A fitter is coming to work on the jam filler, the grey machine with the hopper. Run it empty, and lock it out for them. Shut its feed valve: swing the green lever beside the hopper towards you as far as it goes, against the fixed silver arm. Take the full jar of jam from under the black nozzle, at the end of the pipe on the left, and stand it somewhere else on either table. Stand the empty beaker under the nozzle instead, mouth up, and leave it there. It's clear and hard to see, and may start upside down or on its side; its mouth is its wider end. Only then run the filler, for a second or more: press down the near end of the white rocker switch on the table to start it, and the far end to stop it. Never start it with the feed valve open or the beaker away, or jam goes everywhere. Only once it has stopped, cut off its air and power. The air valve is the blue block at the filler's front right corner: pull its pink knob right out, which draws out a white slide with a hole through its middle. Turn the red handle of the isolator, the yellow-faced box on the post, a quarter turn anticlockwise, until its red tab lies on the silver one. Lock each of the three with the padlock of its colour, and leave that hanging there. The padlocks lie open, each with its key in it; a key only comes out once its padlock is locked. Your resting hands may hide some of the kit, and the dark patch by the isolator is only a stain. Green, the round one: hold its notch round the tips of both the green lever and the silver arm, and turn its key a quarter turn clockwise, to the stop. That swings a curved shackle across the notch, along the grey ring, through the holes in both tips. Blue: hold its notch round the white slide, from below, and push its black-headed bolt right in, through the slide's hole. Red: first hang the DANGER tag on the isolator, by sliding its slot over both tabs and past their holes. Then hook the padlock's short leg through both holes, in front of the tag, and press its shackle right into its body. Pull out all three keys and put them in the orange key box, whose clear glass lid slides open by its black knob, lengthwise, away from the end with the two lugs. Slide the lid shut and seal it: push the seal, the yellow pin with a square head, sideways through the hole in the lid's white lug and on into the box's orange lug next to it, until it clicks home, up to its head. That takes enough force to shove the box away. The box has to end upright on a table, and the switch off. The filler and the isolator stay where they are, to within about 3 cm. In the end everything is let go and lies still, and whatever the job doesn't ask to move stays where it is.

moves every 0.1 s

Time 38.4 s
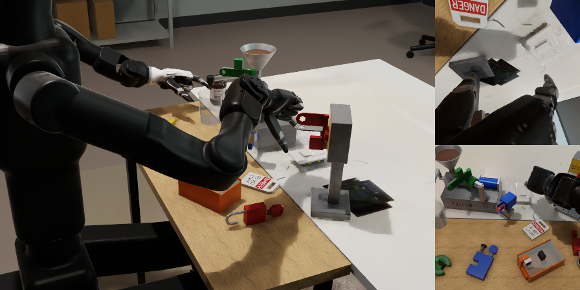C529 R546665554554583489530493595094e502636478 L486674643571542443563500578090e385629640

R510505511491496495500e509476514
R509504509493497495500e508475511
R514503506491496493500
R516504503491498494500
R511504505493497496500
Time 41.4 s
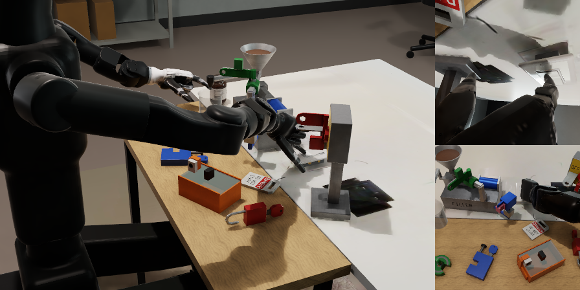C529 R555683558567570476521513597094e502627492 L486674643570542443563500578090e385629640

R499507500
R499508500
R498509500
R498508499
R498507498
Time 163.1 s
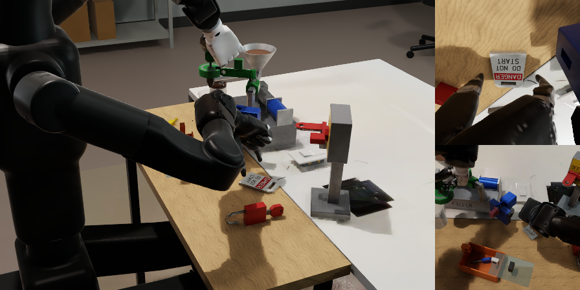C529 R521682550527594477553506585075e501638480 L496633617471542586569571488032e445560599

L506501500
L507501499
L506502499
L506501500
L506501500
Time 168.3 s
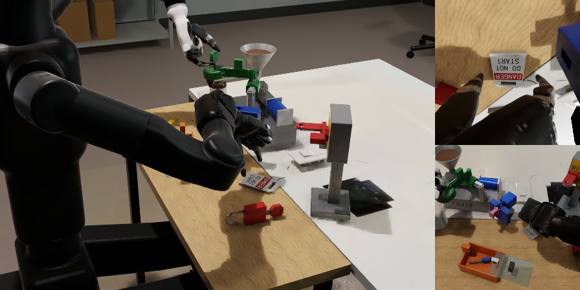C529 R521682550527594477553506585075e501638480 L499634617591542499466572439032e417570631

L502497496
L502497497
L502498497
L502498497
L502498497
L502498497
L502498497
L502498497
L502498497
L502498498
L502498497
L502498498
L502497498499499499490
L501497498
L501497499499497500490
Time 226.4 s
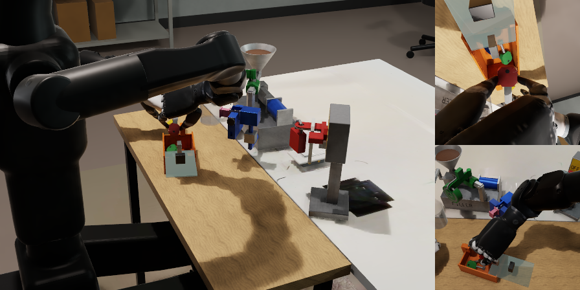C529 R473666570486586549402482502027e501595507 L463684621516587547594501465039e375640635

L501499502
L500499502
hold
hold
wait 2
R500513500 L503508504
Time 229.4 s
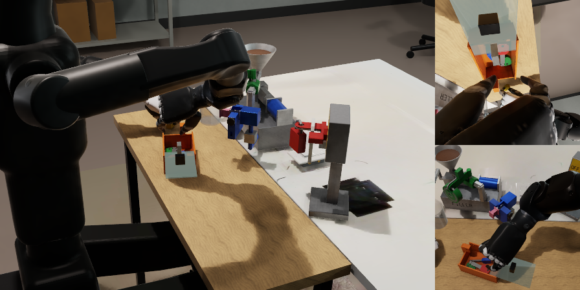C529 R473666562486584552401487493037e503592501 L465691627517586548594500466014e376642635

R507500472501498494500e510492474
R507503474500500495500
R507504477500499495500
R506504483500499496500
R507503487499501497500
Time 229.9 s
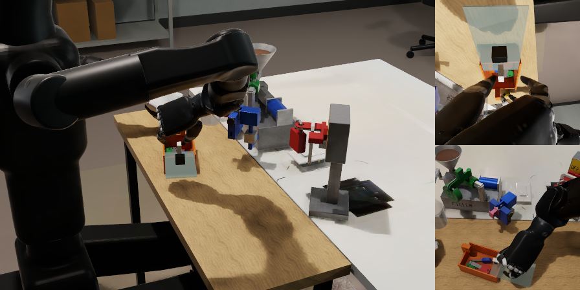C529 R475668552490585552401495490037e506589493 L465691627517586548594500466014e376642635

R507502489
R506501490499500497500
R506500492
R505500493
R506500494500500498500
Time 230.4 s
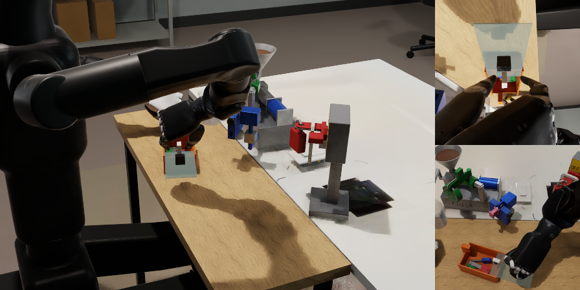C529 R477668547493586551401498489037e507588490 L465691627517586548594500466014e376641635

R505501493499500498500
R505501494
R504500497
R503499499
hold
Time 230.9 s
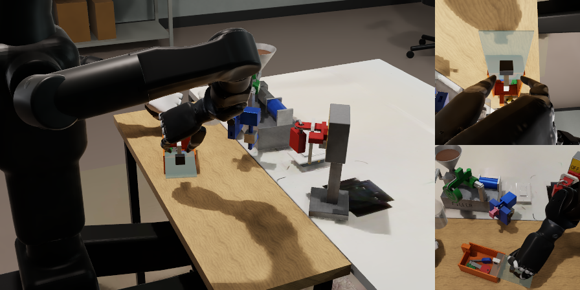C529 R478669546494586550401499489037e507588489 L465691627517586548594500466014e376641635

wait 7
R500511503
R499522507
R497523508
R494520507
R496511505500500500460
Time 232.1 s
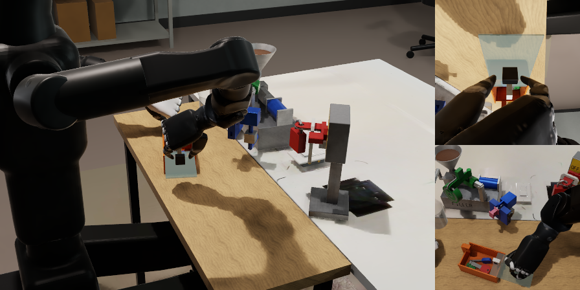C529 R479675548495586550401500490030e507593492 L465691627517586548594500466014e376641635

R497506502500500500460
R498503501500500500482
R499503501500500500482
R499503501500500500482
R499503501
R499502500
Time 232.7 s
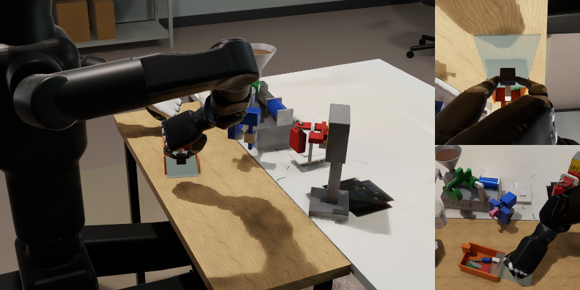C529 R478675549495586551401500490024e507594493 L465691627517586548594500466014e376641635

R499502500
R499502499
R498500512
R497499524
R495499533
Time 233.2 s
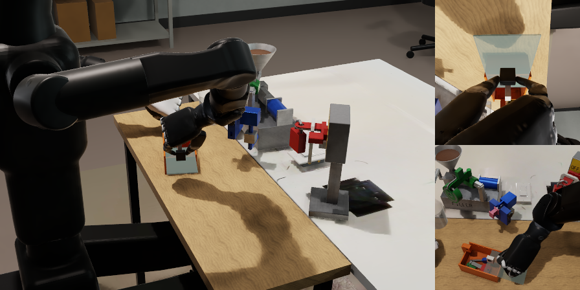C529 R478675555495586551400500490024e505595497 L465691627517586548594500466014e376641635

R495500535
R495500536 L500489500
R494501537 L500477500
R495501532 L499472498501502499491
R495501527 L501469499502504496491
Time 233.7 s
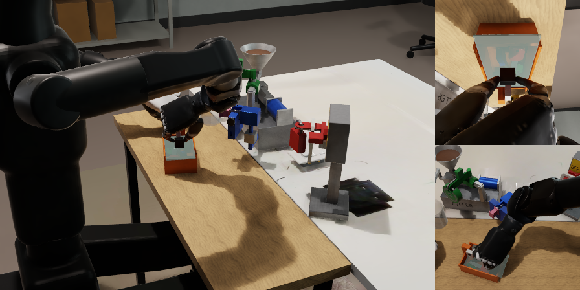C529 R476675572495586551401500490024e499599510 L463687624515588545593502464014e375638636

R497501519 L496473491502508495491
R497501515 L491477483502511495491
R498500508500500501525 L488480476502515495491
R498500504500500501525 L487483474503517495491
R498500501500500501514 L488485476503517496491
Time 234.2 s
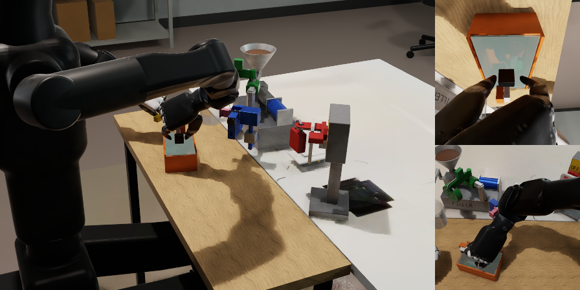C529 R475676576494586550401500489036e496601514 L458679613531586541582498443014e369631638

R500498501500500501505 L489487478502518497491e493479506
R502486496 L493488482502518496491e497478507
R503475491500501500500 L495489485503518496491
R508470489501502499509 L498490486504518497491
R514469490501503499509 L499492487503518497491
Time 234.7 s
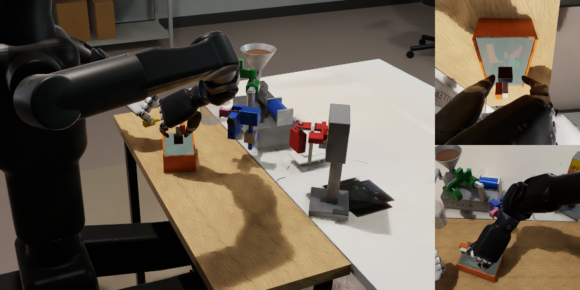C529 R475671572495587549401500490042e498596511 L452678601543586529560497420014e368624640

R522472487501506499506 L503492487502517497491e511484506
R528475483501509499500 L504493488503516498491e516484507
R524481487501508500500e506479482 L506492494503511497491
R524481487501508500500e505480482 L508491494502510497491
R526479484500508499500 L506494491503513499491
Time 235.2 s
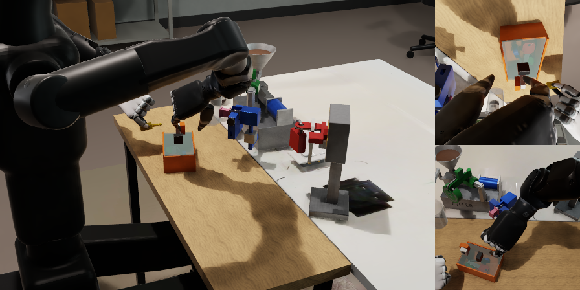C529 R484663565500587549400499501043e502587502 L451678595547586518539498408014e373620642

R526478485501508500500 L507493491503512498491e519488505
R530478484501510500500 L510493488502514498491e524487505
R527478483501509501500 L512492488502515498491
R520483488501507501500 L513492492502511497491
R517484490501506501500 L512493493502509498491
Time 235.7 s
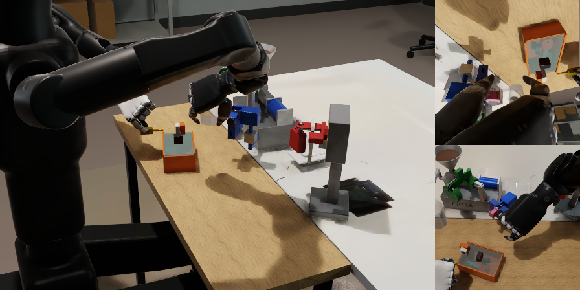C529 R496656558507587549401500515043e505581492 L452678589548587509519499402014e381617643

R515485490501505501500 L510494493502508499491e521488502
R513486491502504501500 L511493493501508498491e522485502
R509489494502503500500 L510493497502505497491
R507490496501503500500e498490496 L509493500502502496491
R507490497e498490498 L507494501501501496491
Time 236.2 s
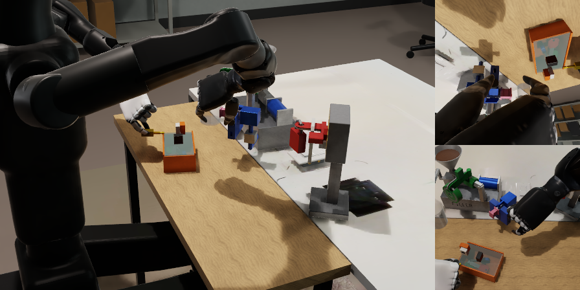C529 R500653554509587548402499521043e505579488 L453678587547588506511501401014e388614644

R508490498501502500500 L507494501501501496491e508486501
R507490498502502501500 L506494501501500497491e510483501
R506491498 L506493501501501497491
R506491498502502500500 L505495501
R506491497502503500500 L502498500
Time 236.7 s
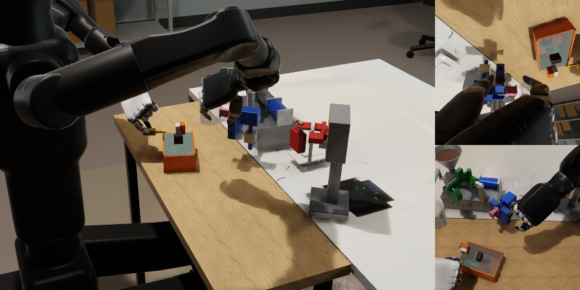C529 R503651553510587548403498523043e505578487 L454677587549587506511501401014e390611644

R505492498 Le509484501
R504494499 Le509485500
R502494501 L501498501
R501495501 L501498500
R501495501
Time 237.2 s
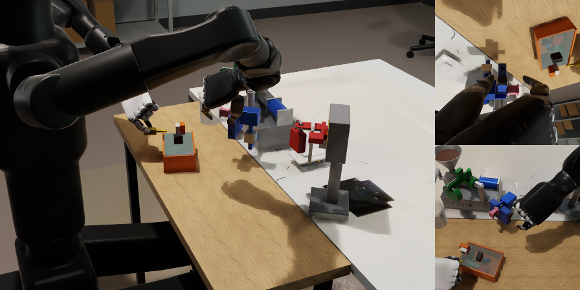C529 R503651552510587549403498524043e505577486 L455677587550586506510501401014e391608644

R501495501
R501496501
R500497501
hold
hold
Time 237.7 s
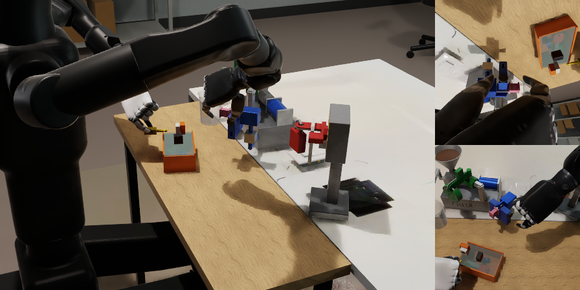C529 R504650553511586549403498525043e505577485 L455676587550587506511501401014e392608644

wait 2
R497502504502504501505 L505499502500500499491
R494504508504508501505 L510498503501500497491
R490507511506512502500 L513499504501500497491
R488508513507515503500 L513499503501501497491e511494499
R487510512506516505500 L511499502e513493499
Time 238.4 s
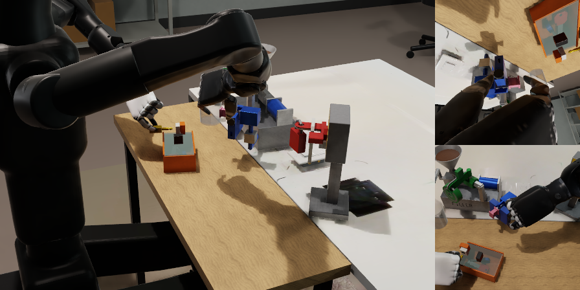C529 R501651559520582554410493544045e506578483 L459676588552585506511500401014e394607644

R487511512505517506500 L509500501
R485512513503516507500 L508501501
R483512513502516508500 L508501500
R484511515500516508500 L508501500
R482512515499515509500 L508500500e512493498
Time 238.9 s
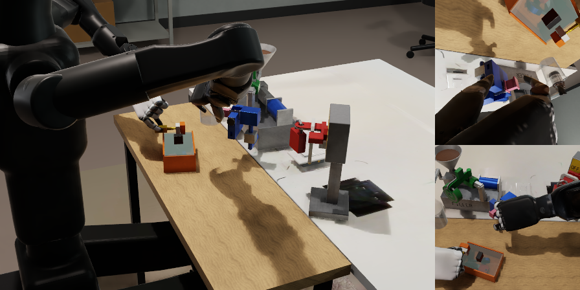C529 R497655566528582550431482570045e508584483 L462676589553585506511501401014e397606644

R482511516498514510500e502522508 L505500500e511491498
R483511515497514511500e502525508 L503499500
R484512515496514512500
R485512515496513512500
R484510516495511512500
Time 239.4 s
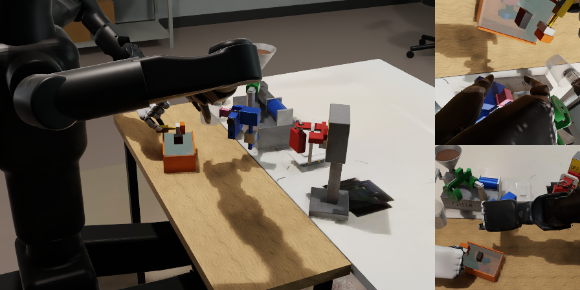C529 R491659573524590537456476586045e508592488 L463676589553585506510501401014e400604643

R484510516493511513500
R485510517492510513500e496520517
R484509518492509513500e496521517 Le505494499
R484510517491508515500 Le506494499
R484510516491507515500
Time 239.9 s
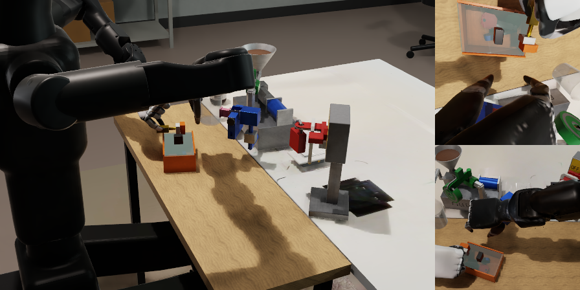C529 R486662581507598520479482596045e505598497 L463676589553585506510501401014e401602643

R486508517491506514500
R486508515490504514500
R490506511494502508500
R492505510495501507500
R491506508494501509500
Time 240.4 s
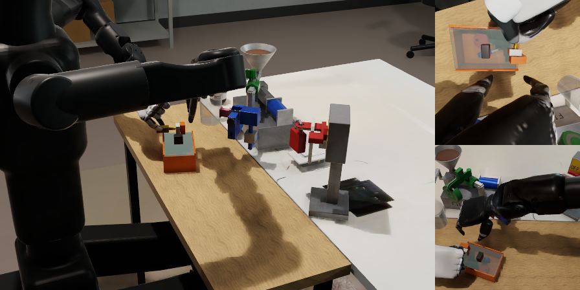C529 R482664586489599507488492599045e502601505 L463676589553585506510501401014e401602643

R493505509495501507500
R492505507495500506500
R492505507495500507500
R493505507495500507500
R493505507495500507500
